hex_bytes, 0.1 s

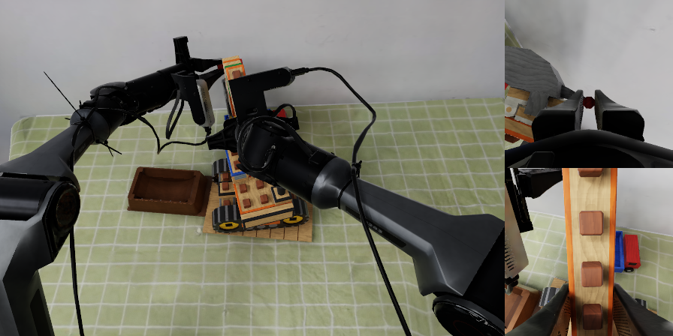R -35 504 408, -15 69 71, 97 -2 23, 31. L -91 502 561, 74 24 63, -11 -88 47, 12. Camera 711, -4 84 54, 100 5 0

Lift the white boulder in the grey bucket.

800800800800800800BA58077FC7FF800800800ED1
